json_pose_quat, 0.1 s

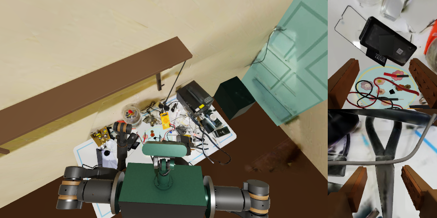R 332 -207 16, 9 -76 -64, -99 -11 -1, 33. L 335 284 139, 1 0 -100, 100 9 1, 47. Camera 11 -9 1367, 42 3 -91, 5 -100 -1
{"right": {"position": [0.332, -0.207, 0.016], "rotation": [0.279, 0.675, -0.605, 0.316], "gripper": 0.033}, "left": {"position": [0.335, 0.284, 0.139], "rotation": [0.003, 0.673, 0.739, 0.004], "gripper": 0.047}}

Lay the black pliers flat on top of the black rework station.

{"right": {"rotation": [0.279, 0.675, -0.606, 0.316], "gripper": 0.000}, "left": {"gripper": 0.048}}
